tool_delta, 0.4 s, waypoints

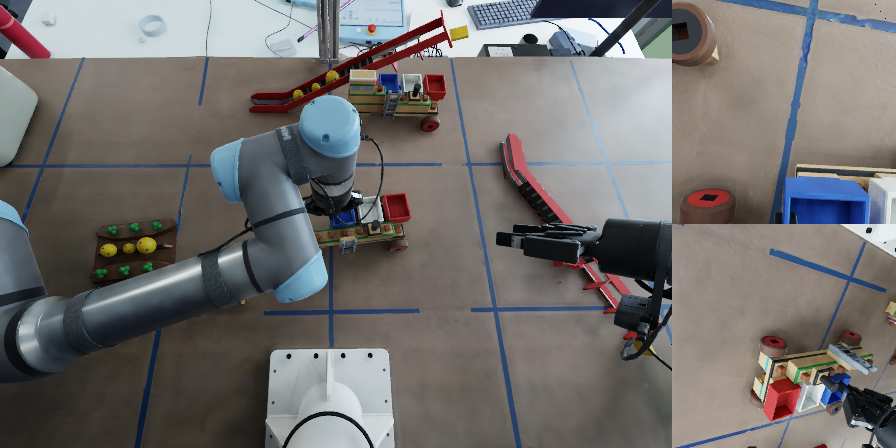R 291 441 132, -64 69 33, -77 -55 -34, 72. L -2 600 227, 0 100 0, 99 0 13, 5. Camera 699, 1 95 32, 100 -1 0

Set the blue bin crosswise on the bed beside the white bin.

R500500500500501498499 L500500504501500501496
